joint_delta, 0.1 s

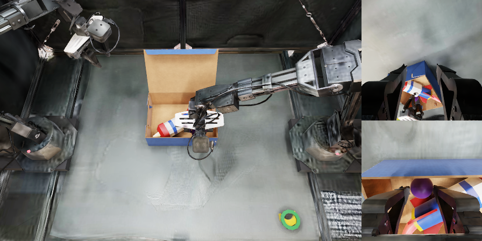R joints -5 20 12 -1 55 -95, 47 -51 42, 2 2 -100, 0 100 2, 37. L joints 59 -11 23 -20 76 88, 226 255 202, -14 -31 -94, 90 -43 0, 42. Camera -295 -15 828, 43 2 -90, 1 -100 -2

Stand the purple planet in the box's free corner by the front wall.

R502508512499490502485 L500500500500500500499
